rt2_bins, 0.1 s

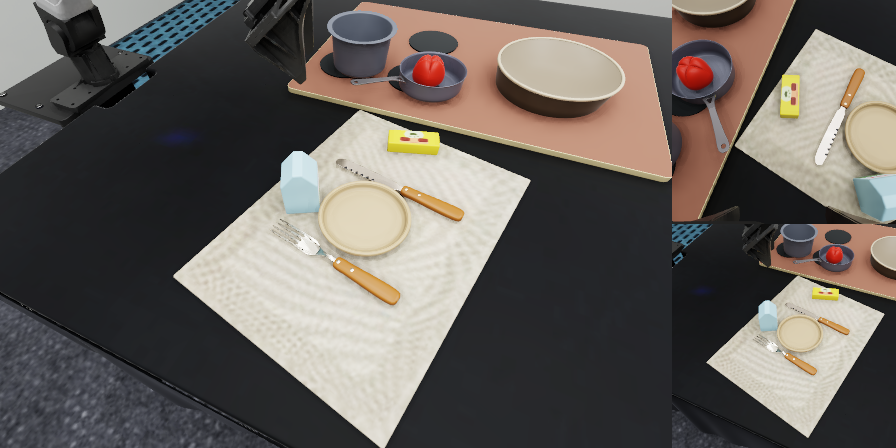R 475 -3 137, 61 20 -76, 32 -95 1, 74. Camera 702 -392 374, -25 53 -81, 92 40 -2

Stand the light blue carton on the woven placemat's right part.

0 128 116 127 129 126 127 0
